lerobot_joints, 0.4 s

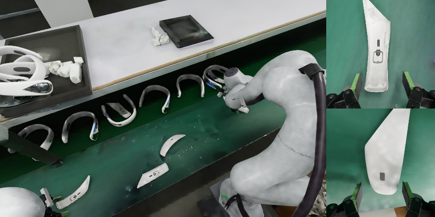R joints -35 25 2 -128 -50 141 -15, 396 -625 28, -25 -39 -89, 46 -85 24, 76. L joints 26 18 22 -140 -40 129 152, 314 508 31, 9 -50 -86, -94 -32 8, 77. Camera 84 86 952, 48 -23 -85, -43 -90 0
{"right_j1.pos": -35.3, "right_j2.pos": 25.1, "right_j3.pos": 1.8, "right_j4.pos": -127.7, "right_j5.pos": -50.5, "right_j6.pos": 141.4, "right_j7.pos": -15.2, "right_grip.pos": 86, "left_j1.pos": 25.6, "left_j2.pos": 18.3, "left_j3.pos": 21.5, "left_j4.pos": -139.8, "left_j5.pos": -40.5, "left_j6.pos": 129.4, "left_j7.pos": 151.7, "left_grip.pos": 87}

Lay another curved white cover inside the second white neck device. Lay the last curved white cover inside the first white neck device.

{"right_j1.pos": -34.4, "right_j2.pos": 25.7, "right_j3.pos": 1.0, "right_j4.pos": -127.2, "right_j5.pos": -50.3, "right_j6.pos": 141.9, "right_j7.pos": -15.1, "right_grip.pos": 61, "left_j1.pos": 29.5, "left_j2.pos": 19.3, "left_j3.pos": 17.9, "left_j4.pos": -140.0, "left_j5.pos": -42.7, "left_j6.pos": 132.1, "left_j7.pos": 154.5, "left_grip.pos": 55}
